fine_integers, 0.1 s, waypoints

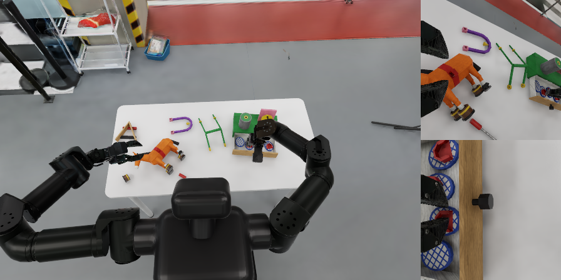R 530 -276 39, 25 -2 -97, 11 99 0, 16. L 423 294 230, 45 -57 -69, -89 -26 -37, 33. Camera -96 -15 1280, 47 -2 -88, -3 -100 0
52957,-27621,3863,1614,28809,-138,1633,42330,29414,22971,20801,-18219,11682,3340

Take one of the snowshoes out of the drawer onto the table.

52918,-27644,3807,1601,28750,-201,0,42336,29397,22993,20817,-18221,11694,3386
